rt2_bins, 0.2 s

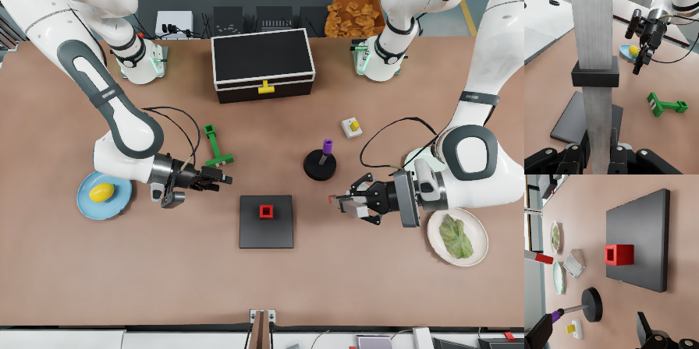R 588 -105 179, 6 82 -57, 1 -57 -82, 89. L 663 226 262, -1 -86 -51, -94 -16 29, 23. Camera 820 19 943, -33 -1 -94, 0 100 -1

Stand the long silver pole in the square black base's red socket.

0 128 128 128 128 128 128 0 127 111 128 125 120 125 255
